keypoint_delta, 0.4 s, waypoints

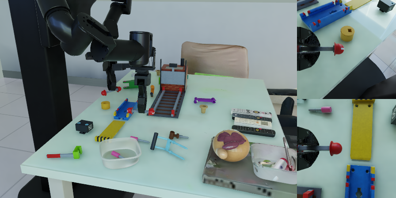R -30 482 1084, -3 98 -17, 19 17 97, 11. L -195 497 1394, 12 83 -55, -49 53 69, 10. Camera 556, 0 37 93, 100 0 0

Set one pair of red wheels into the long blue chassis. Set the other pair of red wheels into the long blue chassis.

R420495562505509547502499526 L568478442467513534448530540
